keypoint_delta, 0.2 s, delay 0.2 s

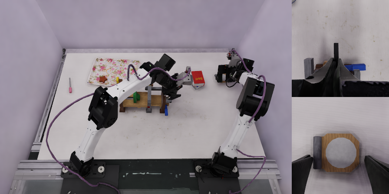R 476 924 718, -12 66 74, 99 2 14, 85. L 151 817 525, 71 71 -2, -2 0 -100, 7. Camera 952, 0 85 53, 100 0 0

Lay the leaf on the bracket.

R495508515499499504508495503 L494502499499502506498502492
